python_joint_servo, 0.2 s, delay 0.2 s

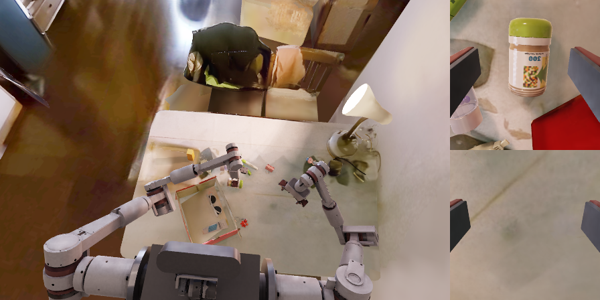R joints 140 -62 -116 -112 50 133 82, 391 -322 119, 14 -6 -99, -64 -77 -5, 77. L joints -131 -110 153 -75 -32 103 20, 464 -76 81, 0 -11 -99, -100 4 0, 64. Camera 13 -46 1262, 45 3 -89, 9 -100 1
right.servo_j([2.439, -1.087, -2.020, -1.947, 0.865, 2.327, 1.436])
right.gripper.move(0.077)
left.servo_j([-2.292, -1.928, 2.665, -1.313, -0.555, 1.805, 0.340])
left.gripper.move(0.064)

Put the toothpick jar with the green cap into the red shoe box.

right.gripper.move(0.078)
left.servo_j([-2.280, -1.917, 2.686, -1.307, -0.553, 1.796, 0.373])
left.gripper.move(0.058)
